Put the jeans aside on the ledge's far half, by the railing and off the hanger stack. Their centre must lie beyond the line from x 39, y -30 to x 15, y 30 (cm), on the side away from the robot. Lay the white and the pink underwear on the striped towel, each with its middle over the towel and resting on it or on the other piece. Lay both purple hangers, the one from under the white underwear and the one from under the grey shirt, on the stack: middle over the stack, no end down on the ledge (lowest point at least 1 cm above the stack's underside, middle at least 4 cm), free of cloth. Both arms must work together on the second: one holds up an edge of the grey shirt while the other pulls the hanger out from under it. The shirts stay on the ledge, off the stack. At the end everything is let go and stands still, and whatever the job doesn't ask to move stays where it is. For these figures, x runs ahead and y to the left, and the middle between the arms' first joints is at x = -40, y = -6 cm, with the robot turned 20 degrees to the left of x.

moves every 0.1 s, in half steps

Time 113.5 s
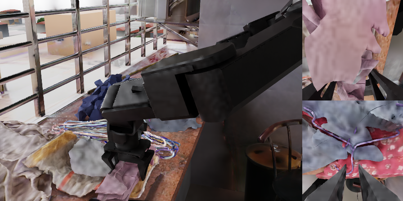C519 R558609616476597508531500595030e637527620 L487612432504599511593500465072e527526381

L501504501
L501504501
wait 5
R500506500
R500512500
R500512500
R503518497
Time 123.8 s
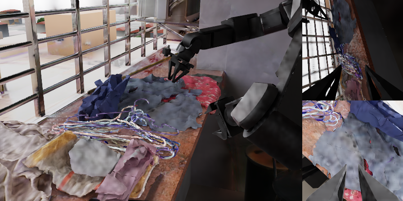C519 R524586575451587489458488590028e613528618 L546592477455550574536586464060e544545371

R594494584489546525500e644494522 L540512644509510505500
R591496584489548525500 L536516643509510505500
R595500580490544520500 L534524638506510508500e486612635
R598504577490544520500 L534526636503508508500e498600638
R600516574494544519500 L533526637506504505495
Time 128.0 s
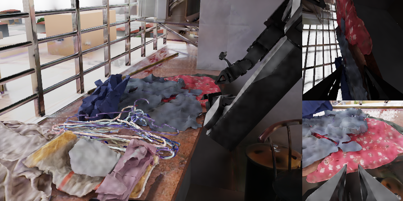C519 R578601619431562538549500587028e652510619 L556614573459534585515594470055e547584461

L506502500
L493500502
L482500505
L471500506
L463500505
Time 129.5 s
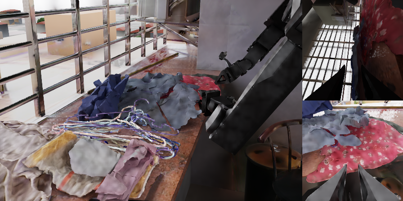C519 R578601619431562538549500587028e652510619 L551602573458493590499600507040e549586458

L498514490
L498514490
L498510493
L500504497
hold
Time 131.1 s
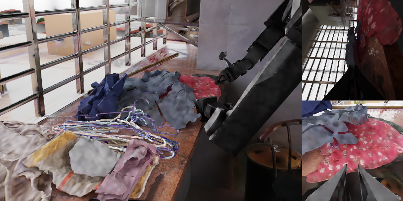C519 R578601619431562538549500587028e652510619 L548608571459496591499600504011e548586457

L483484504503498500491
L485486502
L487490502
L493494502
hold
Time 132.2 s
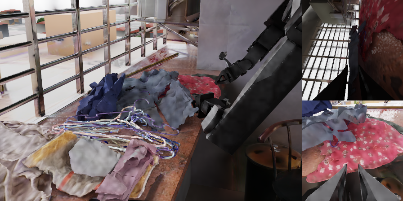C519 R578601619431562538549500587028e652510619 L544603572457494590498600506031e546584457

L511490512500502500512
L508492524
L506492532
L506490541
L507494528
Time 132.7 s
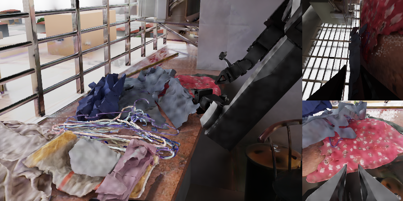C519 R578601619431562538549500587028e652510619 L543600576457493590498600506037e546583460

L509504514
L512508505
L512510505
L512508505
L512508505
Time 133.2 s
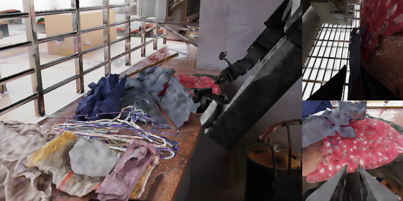C519 R578601619431562538549500587028e652510619 L543600577457493590498600506037e546583461

L512508505
L510506504
L509506502
L506502500
L506502500
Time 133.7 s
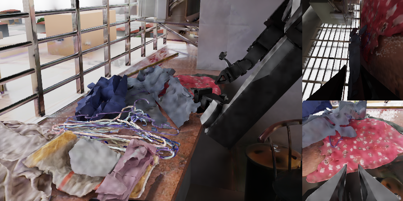C519 R578601619431562538549500587028e652510619 L543600577457494590498600506037e546583461

L506502500
L506500500
L503500500
hold
hold
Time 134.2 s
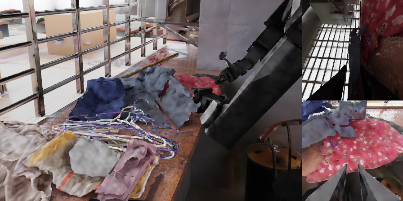C519 R578601619431562538549500587028e652510619 L543600577457494590498600506037e546583462

hold
L504500501496500507500
L504500501492500515500
L506494503487500529500
L503486505485500538500
L503478508484502539500
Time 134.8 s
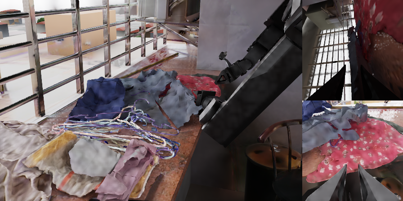C519 R578601619431562538549500587028e652510619 L545604577456497590479597492038e544581463

L503476508484502539500
L508476510487502539500
L508476510487502539500
L496472507491504525500
L483460501501504511500
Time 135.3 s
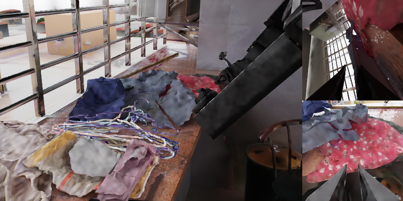C519 R578601619431562538549500587028e652510619 L546602578457498590454586480038e540575466

L480468498503502505500
L484480497
L484492494
L486492495
L486492495
L486492495
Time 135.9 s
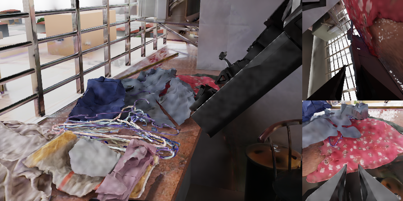C519 R578601619431562538549500587028e652510619 L545599578459497591452586482038e538574466

L486492495
L489496498
L491498498
L493500499
L493500499
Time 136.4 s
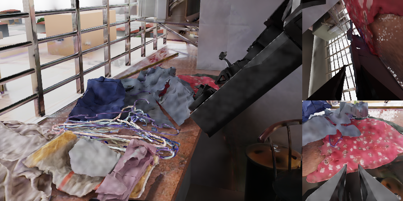C519 R578601619431562538549500587028e652510619 L545599578459496591452586482038e537573466

L493500499
L496500499
hold
hold
hold
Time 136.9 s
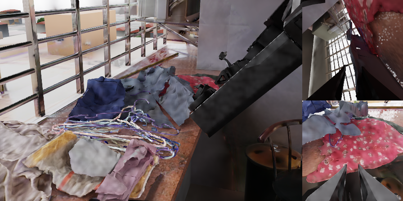C519 R578601619431562538549500587028e652510619 L544598578458496591452586482038e537573465

L499502499501500493491
L497502500504500487491
L497506497503498481486
L501512499504500477492
L504514496504500477490
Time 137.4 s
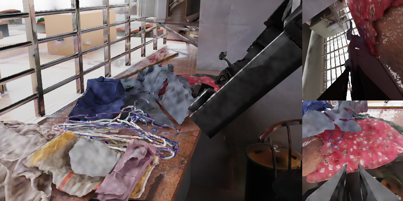C519 R578601619431562538549500587028e652510619 L542597578458497591461591485020e537574464

L504520496502500480495
L505516497499500489482
L505516497498498496483
L508516497497498497484
L508516497
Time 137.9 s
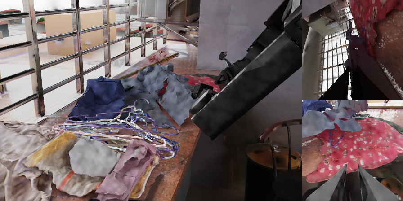C519 R578601619431562538549500587028e652510619 L542597578458498591467594487017e538575463

L510514498
L507502498499500489490
L501486499499498480490
L493454499500496467490
L487432499502496456490
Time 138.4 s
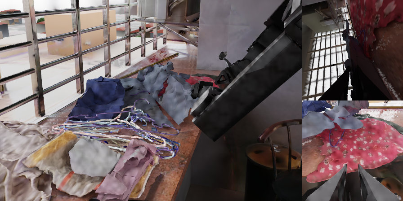C519 R578601619431562538549500587028e651511619 L542596577458510590488598483017e538576462

R482508502 L479408500506496454490
R463514502500502500500 L475392501506494454490
R428520502499506501500 L468374506508494461490
R402522504497506503500 L471364511511494467490
R390518509500508506500 L475364515511494470490
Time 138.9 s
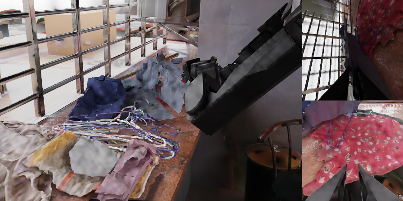C519 R567607619435565540552499586028e646522619 L532577576457529586529594482017e534572460

R396520517500512503500 L483364519513496471490
R394514523500514503500 L493384520513498479490
R394506531502516504500 L494406516511500488490
R396500538503518505500 L508444512507502495490
R399498541502522504500 L512460511507502501490
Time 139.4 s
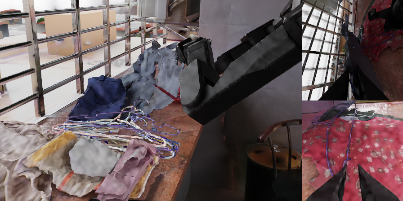C519 R544611624441566547562499578028e632538618 L527562577459533585544589487017e531568464

R417496536502518504500e440546483 L519472512504504501490e486476509
R434492529502514504500e454536486 L519474512506504503490e484474509
R470498519500510503500 L516476509503506508490
R485498514 L512486505
R490494505 L510486504
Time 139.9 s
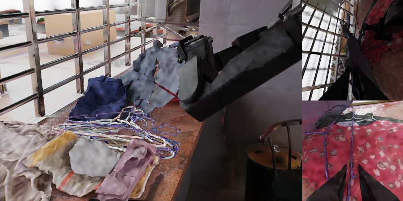C519 R535612628445565552568500573028e623544616 L529559578459532586544589488017e530565465

R493494505 L509488502
R492494503 L506490503
R492494503 L504492501
R493496502 L501496501
R494496500
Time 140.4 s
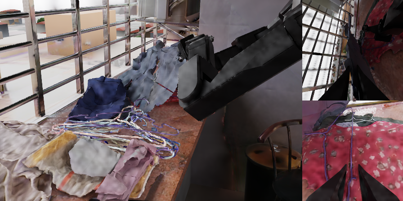C519 R534611628444565552568500573028e623544615 L529558579460531586543590488017e529565465

R494496500
R497498500
hold
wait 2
R496504502
R493508505
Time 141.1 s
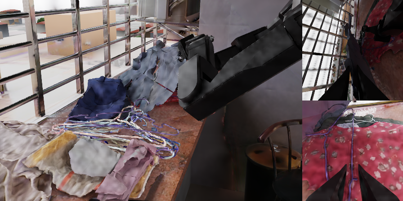C519 R533611628444564552568500573028e623544615 L529558579460530586543590488017e529564465

R493510507
R493510507
R492510509
R493512507
R497514506
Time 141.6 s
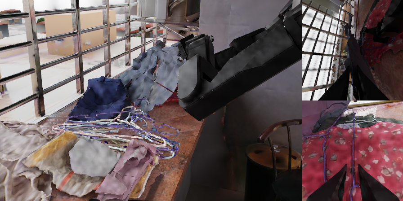C519 R531613630444564552568501573028e621546615 L529558579460530586543590488017e529564465

R503518503
R503518500
R505520497
R508524497
R510526498
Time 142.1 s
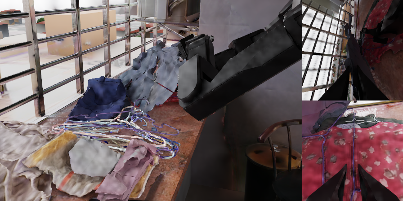C519 R529614630443563553568501573028e620547614 L529558579460530586543590488017e529564465

R511530497
R514532496
R514532496
R515534495
R500500500500500500500
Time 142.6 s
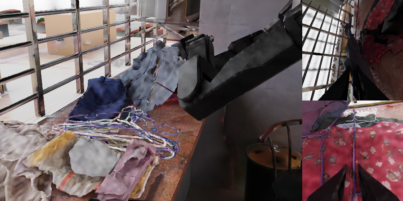C519 R529616631442562553568501573028e619548614 L529558579460530586543590488017e529564465

R500500500
hold
hold
R503504500500500500471
R501504499500500500471
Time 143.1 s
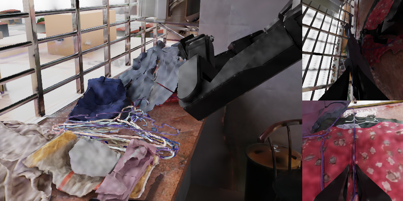C519 R528615631442561553568501573010e619548613 L529558579460530586543590488017e529564465

R504506498499500499484
R504506498
R503504497
R501504499
R513490498
R523478499
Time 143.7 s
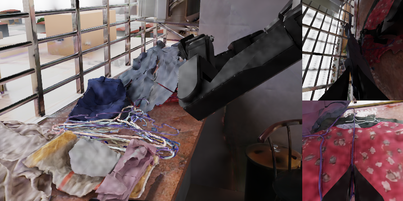C519 R529615631442562553568501573004e619548614 L529558579460530586543590488017e529564465

R518480498
R511490499
R504500496
R504500493
R504500493
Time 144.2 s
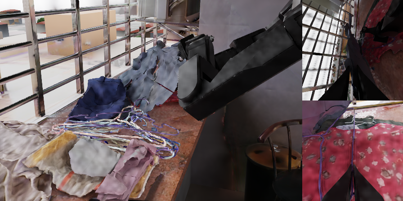C519 R531613631442562553568501573004e621546615 L529558579460530586543590488017e529564465

R503500497
hold
R503498503
R503498503
hold
hold
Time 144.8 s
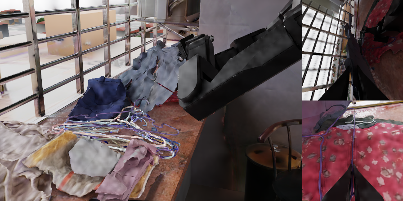C519 R531613631442562553568501573004e623545615 L529558579460530586543590488017e529564465

hold
R516490501
R534482501
R567474509501496499496
R587470511501492499496
R612474519501488499496
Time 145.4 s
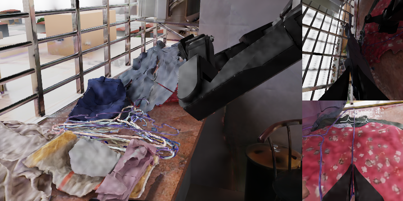C519 R545608632441562551566502575004e634537618 L529558579460530586543590488017e529564465

R620478522501484499496
R629484530503482494496
R628482534503482494496
R627480544503484494496
R631486548501484493496
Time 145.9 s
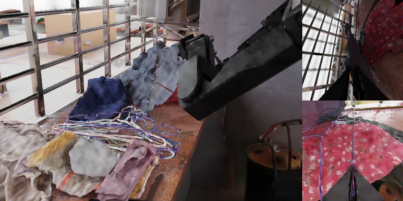C519 R573601638431562538551503586004e652511619 L529558579460530586543590488017e529564465

R635492559502486491496
R640492577505488491496
R638484586507488493496
R641484589508488491496
R635484586509486490496e480472498
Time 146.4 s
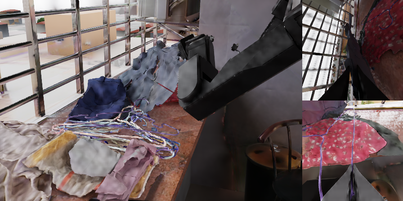C519 R601596650426562526537505593003e653494617 L529558579460530586543590488017e529564465

R629486584509488490496e479490503
R600492568509492490496
R564484557510496495496
R541496529504496496496
R528504517504498493496
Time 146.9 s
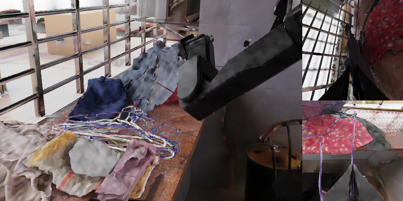C519 R617593661426563523531501595003e650494617 L529558579460530586543590488017e529564465

R516504509
R513506504
R513506504
R513506504
R510506504
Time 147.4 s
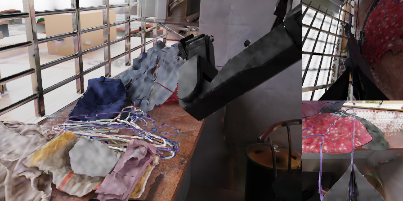C519 R618594661426563523530500595003e650494617 L529558579460530586543590488017e529564465

R506504503
hold
hold
hold
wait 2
L506516500
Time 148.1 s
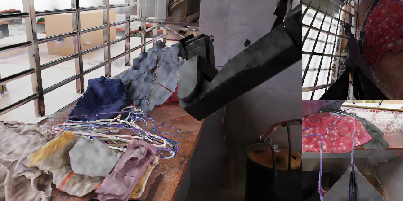C519 R618594662427564524530499595003e650494617 L529558579460530586543590489017e530565465

L511534499500500503490
L525576496499502507490
L535612494497504506490
L543642491495504506490
L541648491495502509490
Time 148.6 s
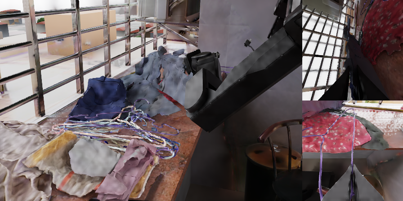C519 R618594662427564524530500595003e650494617 L536574579459522588533594492017e535572462

L539652489493502505490
L536654487493500502490
L526646486494498500490
L516652485490498496490
L498646482484494497490e532526497
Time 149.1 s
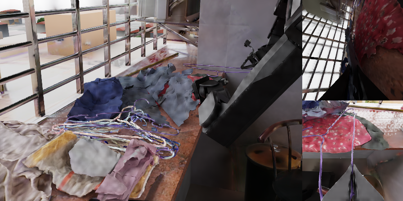C519 R618594662427564524530500595003e650494617 L545599579463518591530595494017e544582460

L485620481484492497490
L478570486484490491514
L475538489483488482500
R484498488 L483514492487488478517
R468496476 L493502496490492481507
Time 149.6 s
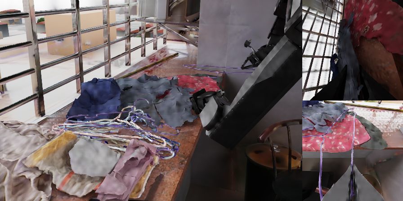C519 R619595662428565525531498595003e650493617 L543612576460534585542590484032e547584460

R426488445 L518492489497498489500
R391478427496498507496 L534488480
R365464414495498512496 L567490458
R358464407495498512496 L587506436
R357466402494498513496 L599508414497502495500
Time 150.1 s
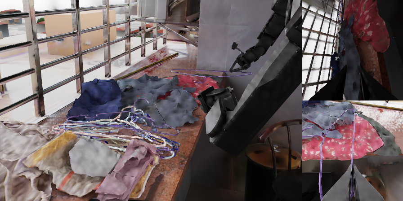C519 R601595649431568526532496595003e651489616 L550609570459534584543589485033e548586455

R357466399494496513496 L590496406497502497500
R361470391494494513496 L546474388494498500500
R365470384494492513496 L516468375492496500500
R372466379495490512496 L494458369492496500500
R376462378494490513496 L491460369492496500500
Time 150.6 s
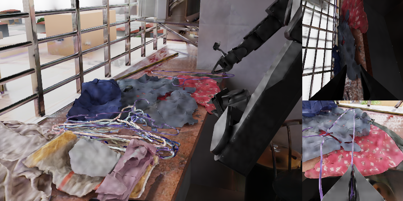C519 R574592629431567527532495595003e654499617 L558604543455540580542588479033e547588433

R384462372494488513496 L487454370493494502500
R389460369495488512496 L484456371492494500500
R399460364493488510496 L480458369493492499500
R403458359494486513496 L477460370496492499500e507454369
R416460360495484512496 L473468368497492497500e517444362
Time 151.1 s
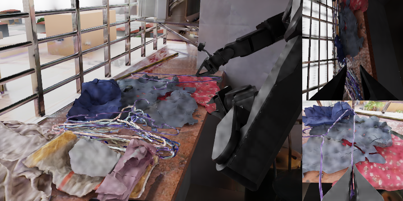C519 R550588599428566522526497596003e646529618 L551593509449544574541588476033e544576402

R427468357493484507496 L474478364498490493500
R434472355493484507496e409610475 L471486361498488490500
R431468355493484507496e395604467 L467488363499488489500
R436474356493486505496 L464494363499488489500
R433470362497484506496 L461500363499486489500
